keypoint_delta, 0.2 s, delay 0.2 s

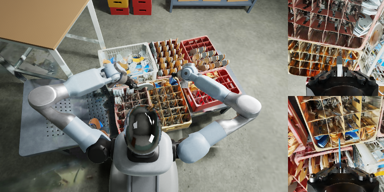R 217 1084 730, -16 84 52, -99 -16 -6, 4. L -52 1022 596, 45 87 21, -40 -1 91, 12. Camera 1373, -1 89 46, 100 1 0

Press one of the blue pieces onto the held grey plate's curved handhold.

R502476481428487488445492466 L542485539500509460475511479
